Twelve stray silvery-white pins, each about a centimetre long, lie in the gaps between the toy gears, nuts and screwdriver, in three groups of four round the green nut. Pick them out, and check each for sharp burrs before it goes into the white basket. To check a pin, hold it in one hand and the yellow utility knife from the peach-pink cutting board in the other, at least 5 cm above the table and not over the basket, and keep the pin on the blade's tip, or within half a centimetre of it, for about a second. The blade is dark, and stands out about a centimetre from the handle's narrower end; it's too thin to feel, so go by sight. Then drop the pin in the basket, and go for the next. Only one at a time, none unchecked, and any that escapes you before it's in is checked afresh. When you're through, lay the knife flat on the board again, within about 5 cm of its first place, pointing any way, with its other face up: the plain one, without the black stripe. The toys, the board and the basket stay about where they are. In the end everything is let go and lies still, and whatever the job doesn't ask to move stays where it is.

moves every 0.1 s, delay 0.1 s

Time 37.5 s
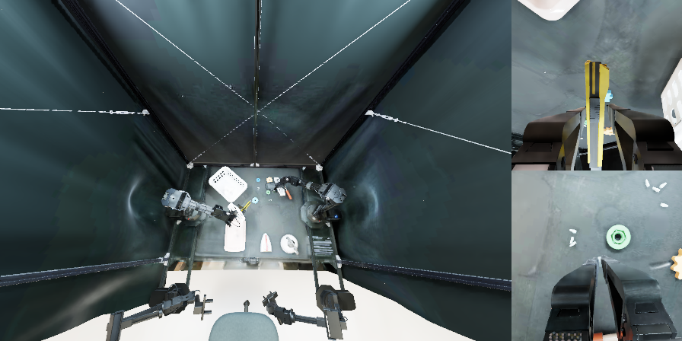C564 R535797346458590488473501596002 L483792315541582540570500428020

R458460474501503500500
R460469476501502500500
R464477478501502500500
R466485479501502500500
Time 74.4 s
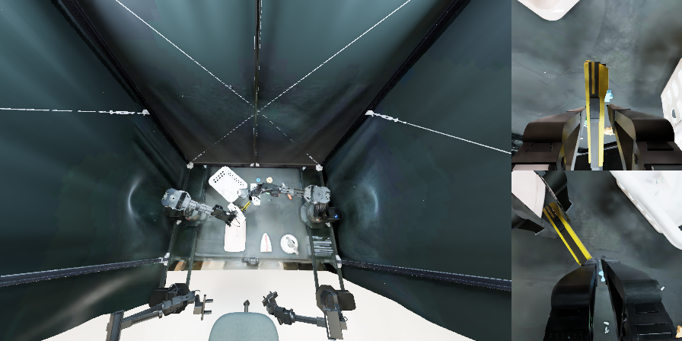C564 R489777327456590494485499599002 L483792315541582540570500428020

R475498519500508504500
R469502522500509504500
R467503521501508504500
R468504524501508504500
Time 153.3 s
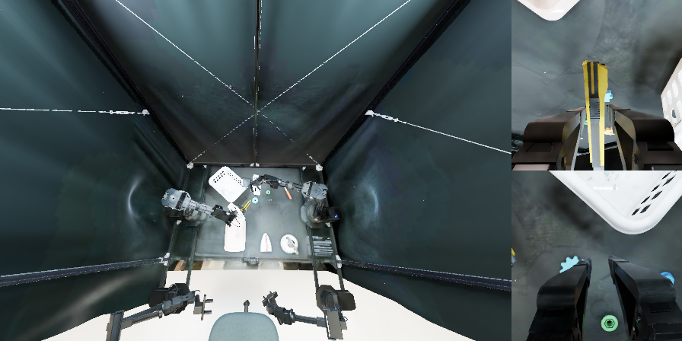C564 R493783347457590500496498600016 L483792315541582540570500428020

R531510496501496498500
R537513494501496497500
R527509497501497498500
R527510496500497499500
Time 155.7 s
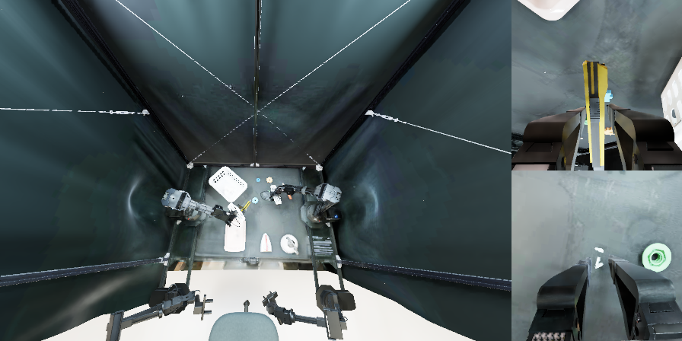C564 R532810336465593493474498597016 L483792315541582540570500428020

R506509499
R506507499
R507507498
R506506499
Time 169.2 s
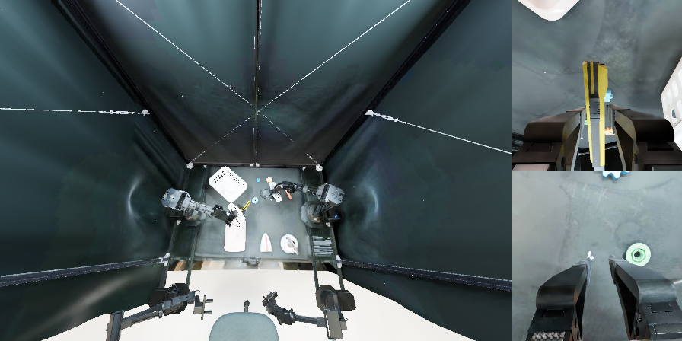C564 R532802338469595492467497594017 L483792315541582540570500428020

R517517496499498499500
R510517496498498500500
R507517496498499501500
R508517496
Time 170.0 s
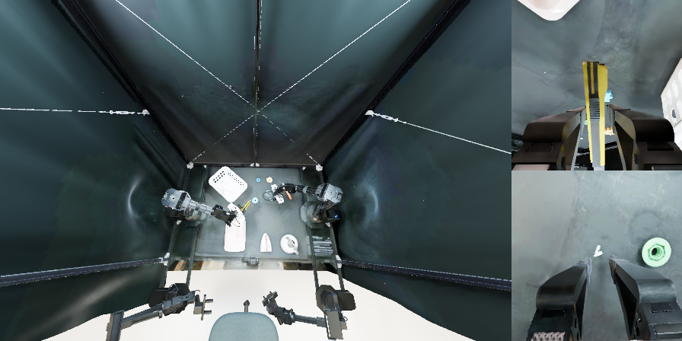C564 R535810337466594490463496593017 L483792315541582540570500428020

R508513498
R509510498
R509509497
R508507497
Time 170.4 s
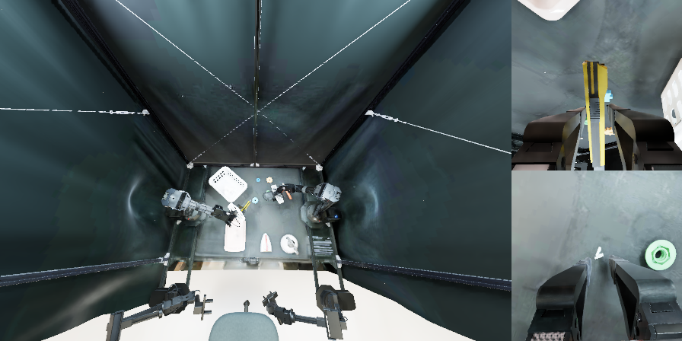C564 R535811337465593489462497592017 L483792315541582540570500428020

R508507497
R508507497
R508507497
R508507497
R508507497
R508506498
R507505498
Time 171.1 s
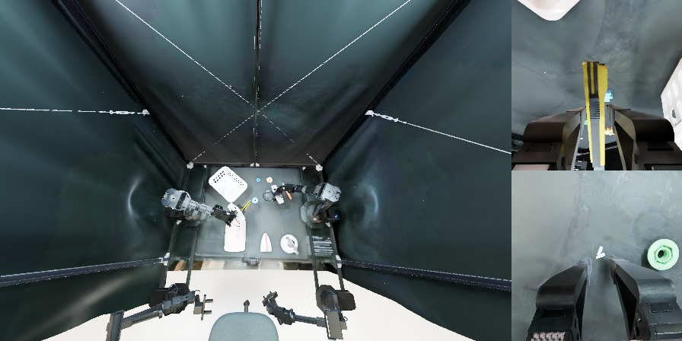C564 R536812336466593488462498592017 L483792315541582540570500428020

R505503498
R503502499
R503502499
R503502499
R503503499
R503502499
R503502499
R503502499
R503502499
R503502499
R503501499
R498504498498498502500
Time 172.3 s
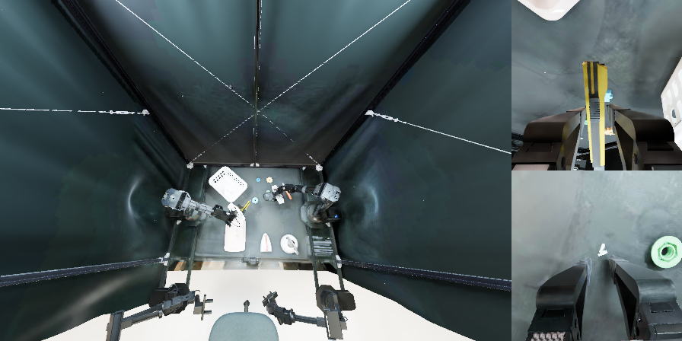C564 R537813336467594488462498592017 L483792315541582540570500428020

R490506499498495505500
R489507500497495506500
R488506500497496506500
R490504501498498505500
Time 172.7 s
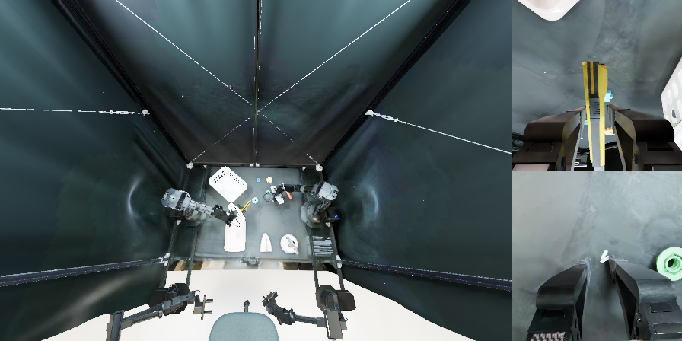C564 R535815335463591483456499590017 L483792315541582540570500428020

R492502502499499503500
R496504501
R498504501
R499504500500499500495
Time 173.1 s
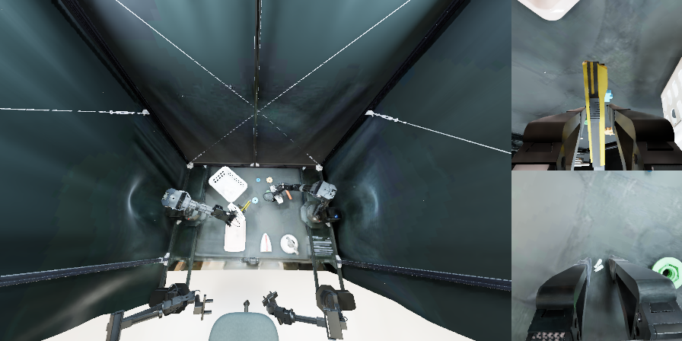C564 R533816335460590481455499589017 L483792315541582540570500428020

R499504500500499500495
R500503500500499499494
R500503501501500499495
R500503501501500499495
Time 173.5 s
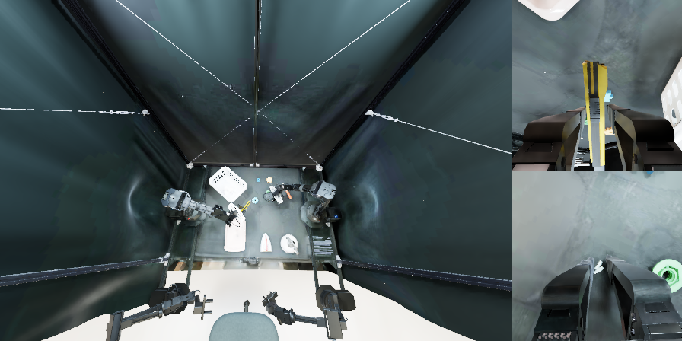C564 R532816335459589481455499589010 L483792315541582540570500428020

R501504501501500499495
R500503502501500499495
R501504502
R501504501
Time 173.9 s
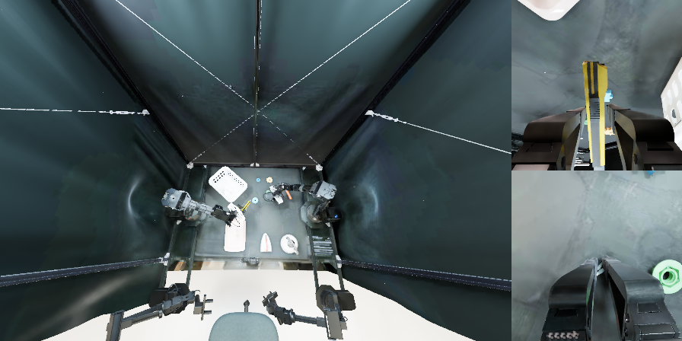C564 R532816335460589481455499589004 L483792315541582540570500428020

R501504502
R500497502501500499507
R501491502
R508476505
R513461509
R509468509
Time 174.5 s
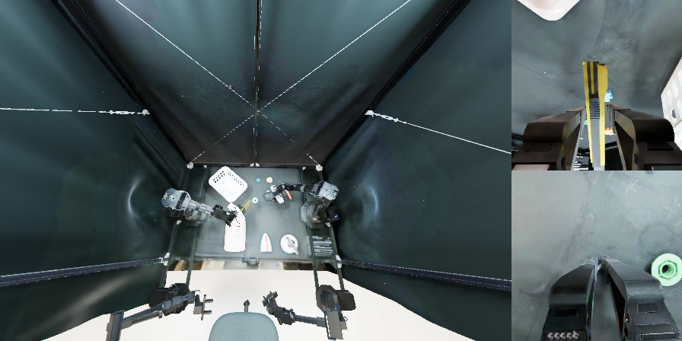C564 R535812336462590481454499589004 L483792315541582540570500428020

R504483506
R498492502
R497494502
R497495501
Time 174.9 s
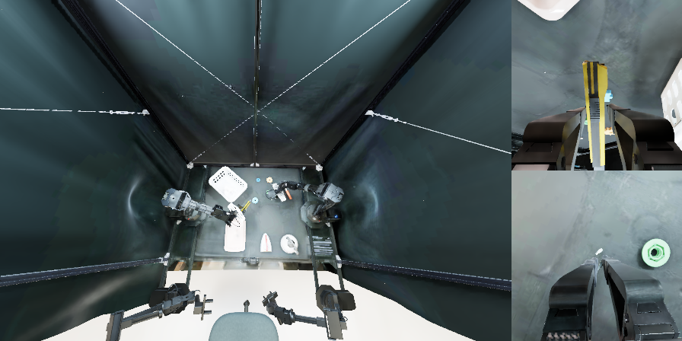C564 R537807337462590481454499589004 L483792315541582540570500428020

R497495501
R497495501
R496495501
R496494501
R497496502
R497496501
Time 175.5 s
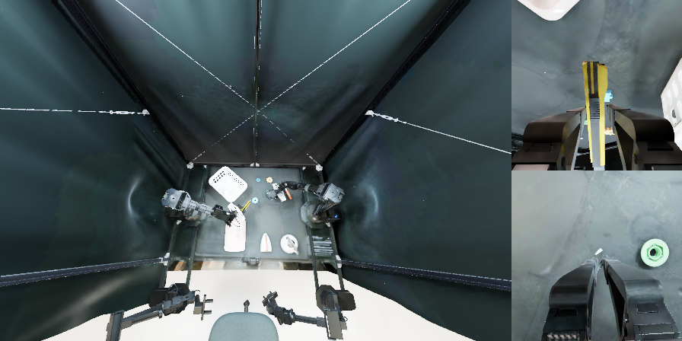C564 R537807337461590481454499589004 L483792315541582540570500428020

R497496502
R497496502
R497496501
R497497501
R497497502
R497497502
R497497501
R497496501
R497497502
R482479498500505501490
R466462495500509501497
R455451491501509502500
R453448489502508501500
R450452490502509501500
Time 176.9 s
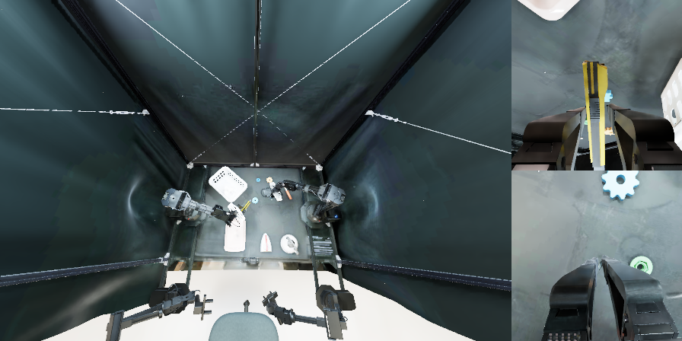C564 R527795335460590485466501594003 L483792315541582540570500428020

R447456489502509502498
R450467490502508502498
R455475490501506501498
R460480493501506501498
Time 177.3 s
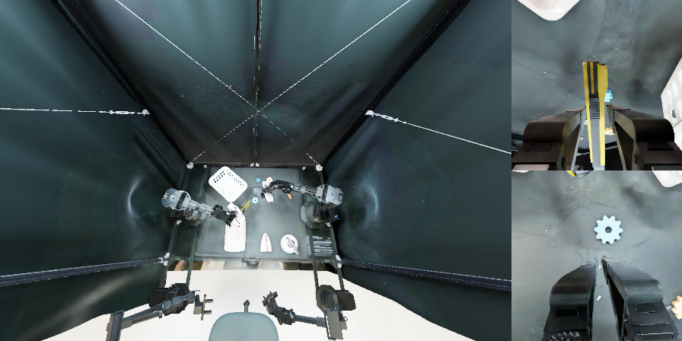C564 R510782332458590491478500598003 L483792315541582540570500428020

R474486495501503501498
R477492494
R476494495501501501499
R475495494
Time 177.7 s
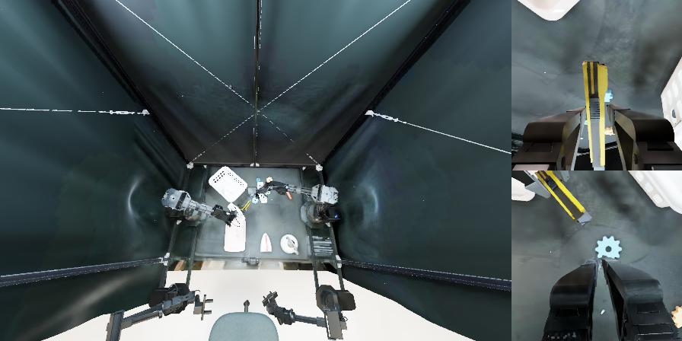C564 R501779330458590493483500599003 L483792315541582540570500428020

R481494494
R484494495
R485495495
R486495495
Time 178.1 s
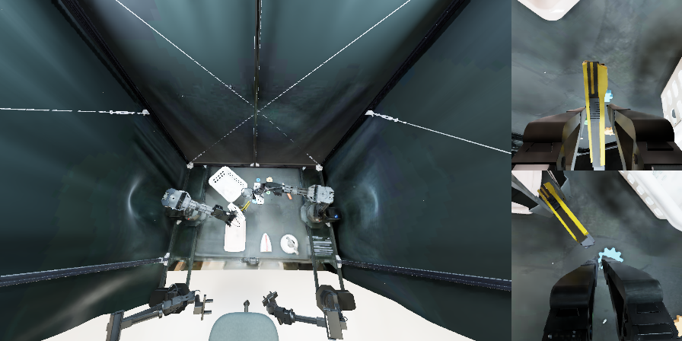C564 R496779328458590493483500599003 L483792315541582540570500428020

R487496495
R487495496
R487496496
R487495495
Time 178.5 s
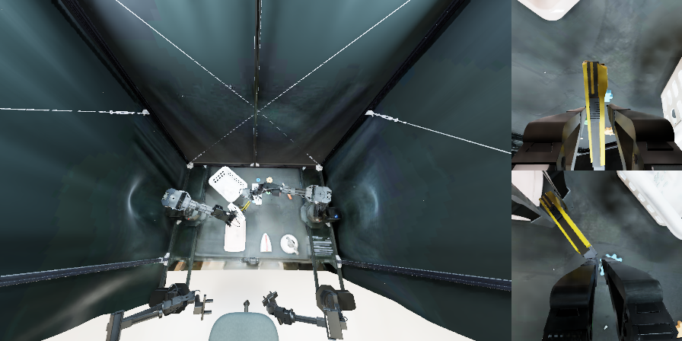C564 R493779327458590493483500599003 L483792315541582540570500428020

R490495496
R493494497
R496495498
R496495498
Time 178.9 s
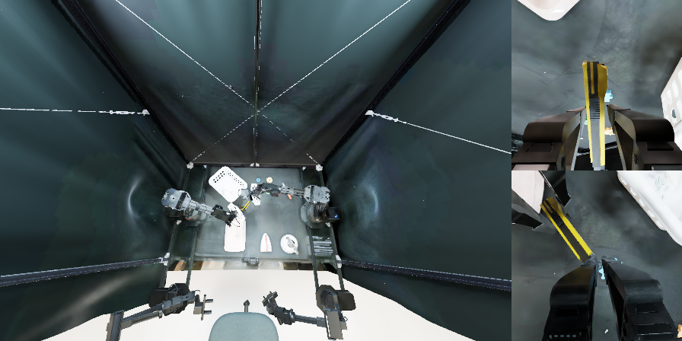C564 R491779327458591493483500599003 L483792315541582540570500428020

R495494498
R495494498
R496495498
R496495499
R496495499
R496495498
R496494498
R496495498
R496494499
R497496500
R498498500
R498497499
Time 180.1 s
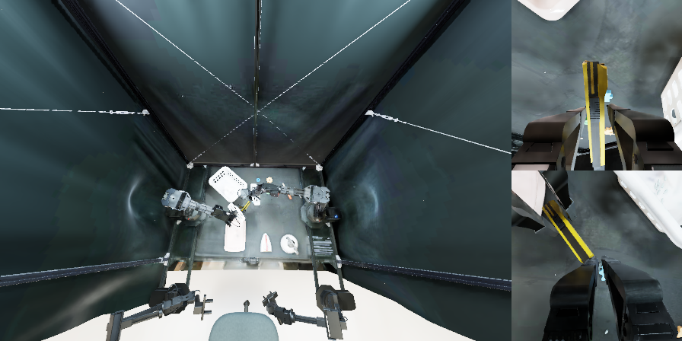C564 R490778326457590493483499599003 L483792315541582540570500428020

R498498499
R499498499
hold
R499498500
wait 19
R501499500
R502499501
R502500501
R502501500
R502501500
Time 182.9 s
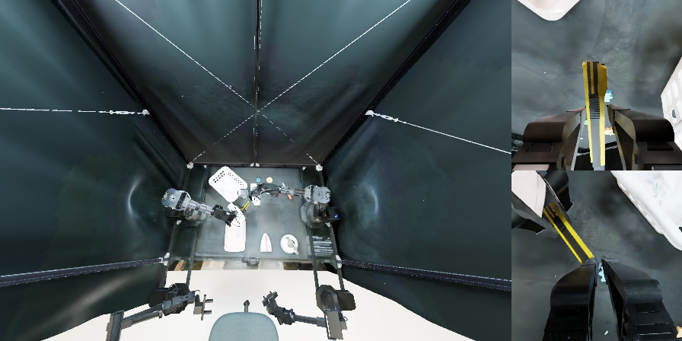C564 R490778326456590494483499599002 L483792315541582540570500428020

R502501500
hold
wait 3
R491498511500504502499
R481493523500509504499
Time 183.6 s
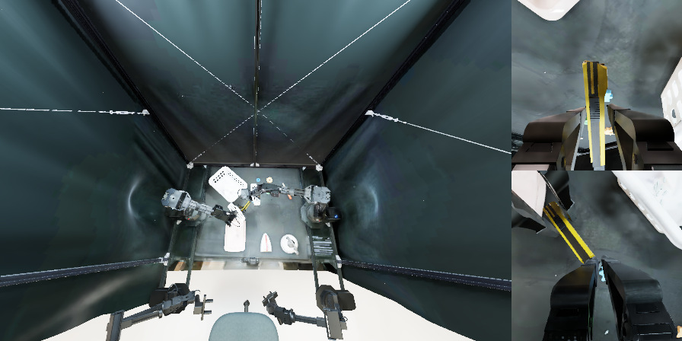C564 R490778326456590494483499599002 L483792315541582540570500428020

R482494522500508504499
R478502524500508503499
R471507526500509503499
R472508523500508503499
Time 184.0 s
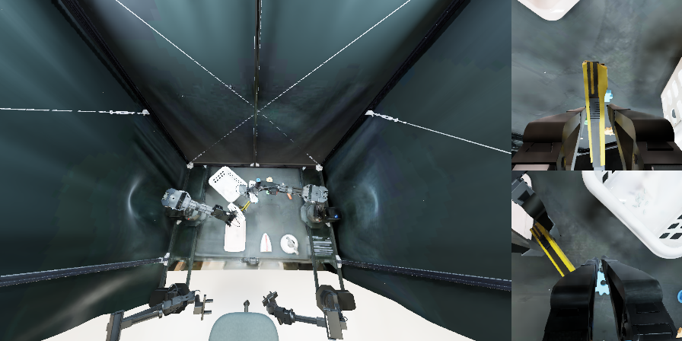C564 R484776332452588497492499600002 L483792315541582540570500428020

R471507527500508504499
R468508529501509504499
R470508528501509504499
R471511529501508503499
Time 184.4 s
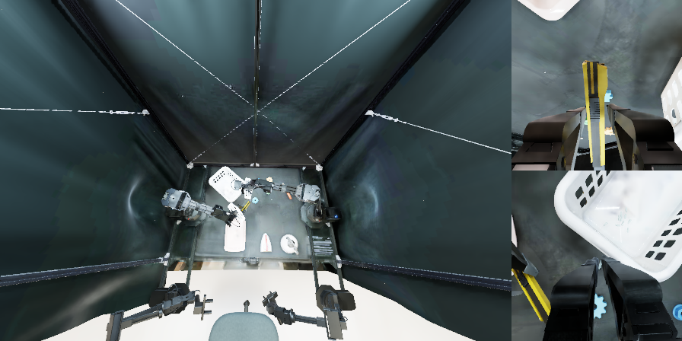C564 R474778340448585502502499600002 L483792315541582540570500428020

R470512530500508504499
R474512528500507503499
R475517527501506503499
R475521526501505502499
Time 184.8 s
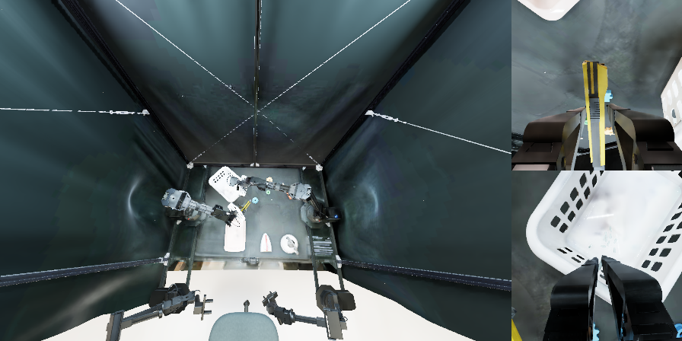C564 R465782348445584506510499599002 L483792315541582540570500428020

R479520522501504502499
R488512516501502501515
R494503510501501501515
R497500507500501501511
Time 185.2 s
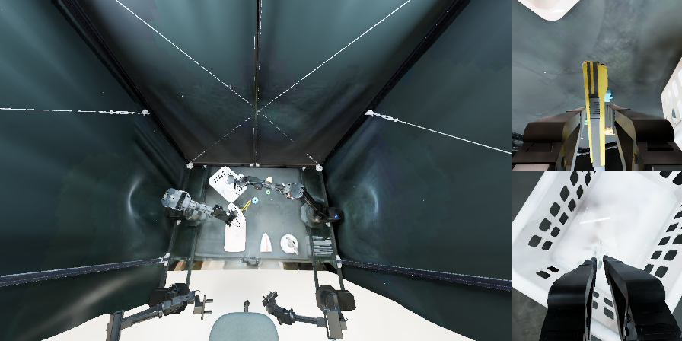C564 R459788353445583508513499599010 L483792315541582540570500428020

R498502505
R498501505
R499500505
R499500505
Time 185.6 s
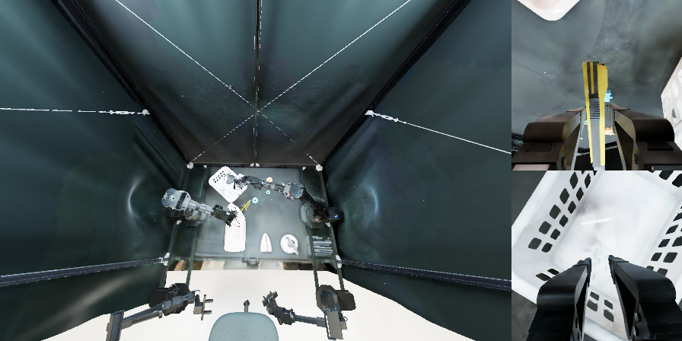C564 R458788353444583508513499599016 L483792315541582540570500428020

R514485502500504498500
R528469497499508497500
R537465493499508497500
R539472491500507498500
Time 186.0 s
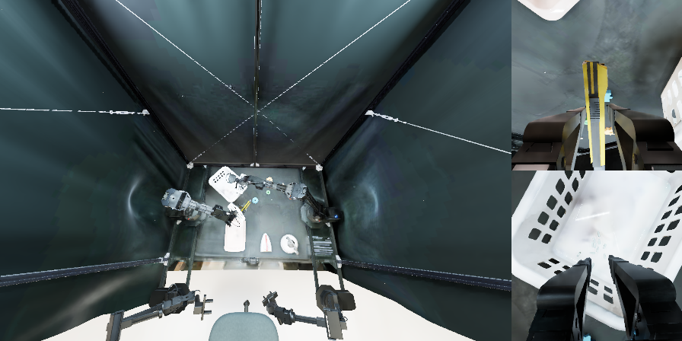C564 R464784353447585510519501598016 L483792315541582540570500428020

R538484490500506497500
R538492488500506497500
R538497487500506498500
R539501487500506498500
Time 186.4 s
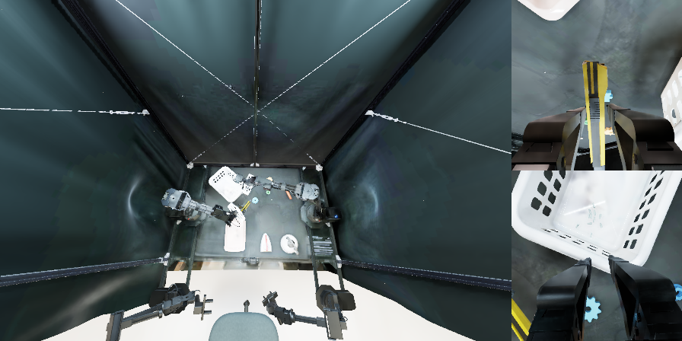C564 R478779349452587513528501596016 L483792315541582540570500428020

R526500492500503499500
R525505492500503498500
R531512491500505497500
R535513490500506497500
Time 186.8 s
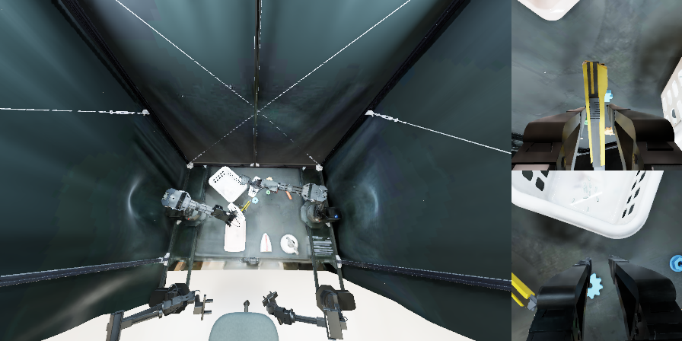C564 R490781346455588515534501594016 L483792315541582540570500428020

R524509492500503498500
R525511493500503498500
R530515492499505498500
R535518489499505497500
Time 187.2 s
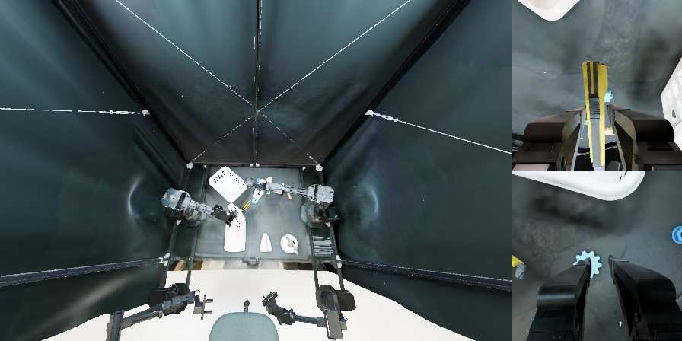C564 R500785343458589516540502592016 L483792315541582540570500428020

R525513491500503497500
R525514491500503497500
R530517490500504497500
R535519490499505497500
